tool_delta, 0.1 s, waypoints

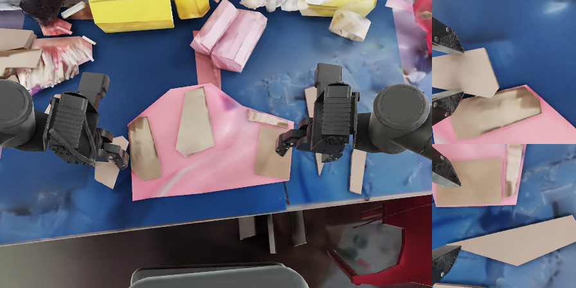R 212 814 225, 0 100 0, 99 0 -15, 86. L -230 813 207, 0 100 -1, 100 0 -10, 57. Camera 854, 1 96 29, 100 -1 0

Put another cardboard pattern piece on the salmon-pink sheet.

R501515497500500499499 L517514497499500503490
